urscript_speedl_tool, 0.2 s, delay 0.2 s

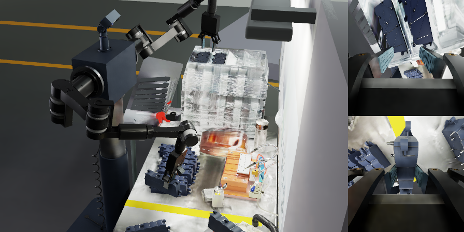R -24 1272 1617, -22 97 14, -55 0 -84, 34. L 194 882 2343, -3 98 19, 85 12 -51, 57. Base. Head 8 45. Camera 1425, 0 49 87, 100 0 0

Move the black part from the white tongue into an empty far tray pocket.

speedl(in_tool([0.000, 0.000, 0.000, 0.00, 0.00, 0.00]), a=5) # right
rq_move(169) # right
speedl(in_tool([0.000, 0.000, 0.000, 0.00, 0.00, 0.00]), a=5) # left
rq_move(85) # left
set_base([0.048, 0.008, 0.00])
set_head([0.00, 0.00])
